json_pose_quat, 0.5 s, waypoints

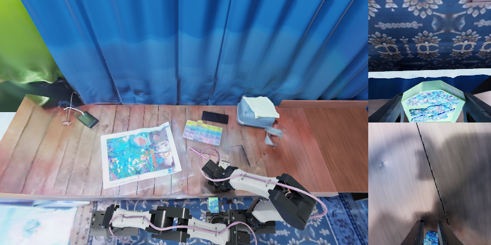R 175 -171 14, 26 -5 -97, -29 -96 -3, 11. L 29 -146 -19, 58 1 -82, 1 100 2, 46. Camera -87 26 993, 53 -3 -85, -1 -100 3
{"right": {"position": [0.175, -0.171, 0.014], "rotation": [0.005, 0.980, -0.146, 0.131], "gripper": 0.011}, "left": {"position": [0.029, -0.146, -0.019], "rotation": [0.303, 0.006, 0.953, 0.008], "gripper": 0.046}}

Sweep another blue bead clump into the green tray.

{"right": {"position": [0.095, -0.156, 0.012], "rotation": [0.012, 0.991, -0.101, 0.092]}, "left": {"position": [0.028, -0.146, -0.019], "gripper": 0.035}}
